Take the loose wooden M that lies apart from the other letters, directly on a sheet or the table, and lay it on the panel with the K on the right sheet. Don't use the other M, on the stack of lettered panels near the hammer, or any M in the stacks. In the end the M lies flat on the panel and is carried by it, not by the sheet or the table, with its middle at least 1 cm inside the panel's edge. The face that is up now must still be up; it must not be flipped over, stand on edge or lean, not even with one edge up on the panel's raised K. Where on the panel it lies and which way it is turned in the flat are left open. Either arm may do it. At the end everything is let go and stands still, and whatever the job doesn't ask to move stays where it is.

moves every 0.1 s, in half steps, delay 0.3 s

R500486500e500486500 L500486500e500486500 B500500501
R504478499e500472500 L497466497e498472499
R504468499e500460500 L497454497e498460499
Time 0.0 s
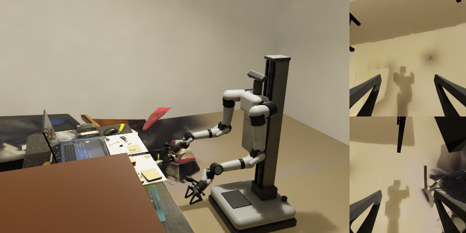C520 R478780776426567492472481594089e592726798 L516780644431566470476518595089e626726685

R502462501e500456500 L498452499e500456500
R504460501e500454500 L498452499e500454500
R504460499e500456500 L499452498e500454500
R504460499e500456500 L499450498e498454499
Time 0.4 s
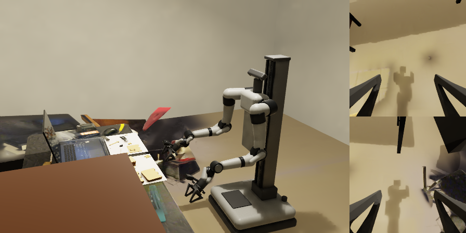C520 R478776776426567492472481594090e592722798 L516776644431566470476518595089e626722685

R504460499e500456500 L499450498e501454498
R502460499e500456500 L498452499e498454499
R502460501e500456500 L496452499e498454499
R502460501e500456500 L498452499e498454499
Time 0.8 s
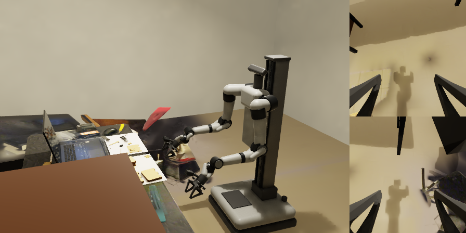C520 R478769776426567492472481594090e592715798 L516769644431566470476518595089e626715685

R502458501e500454500 L498450499e500454500
R502458499e500454500 L498450499e500454500
R502458499e500456500 L496450499e498454499
R502458501e500456500 L497452497e498456499
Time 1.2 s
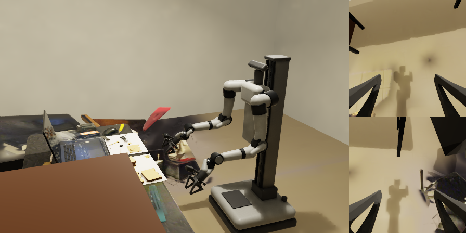C520 R478762776426567492472481594090e592708798 L516762644431566470476518595089e626708685

R502460501e500456500 L499452498e500456500
R502458499e500454500 L498452499e500454500
R502458499e500454500 L498452499e500454500
R502460501e500454500 L499450498e500454500
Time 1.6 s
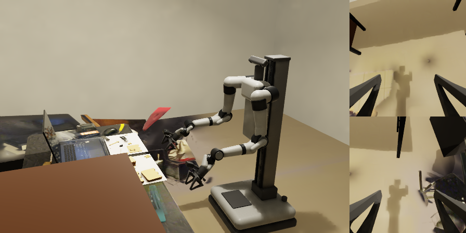C520 R478756776426567492472481594090e592702798 L516756644431566470476518595089e626702685

R502458501e500456500 L499450498e501454498
R502458501e500456500 L497450497e499454498
R502460501e500456500 L496450499e498454499
R502460501e500454500 L498450499e500456500
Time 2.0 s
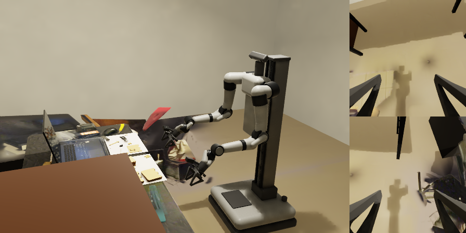C520 R478748776426567492472481594090e592694798 L516748644431566470476518595089e626694685

R502458501e500454500 L498452499e500454500
R502458499e500454500 L498452499e500454500
R502458499e500454500 L498450499e498454499
R502458501e500456500 L498450499e500456500
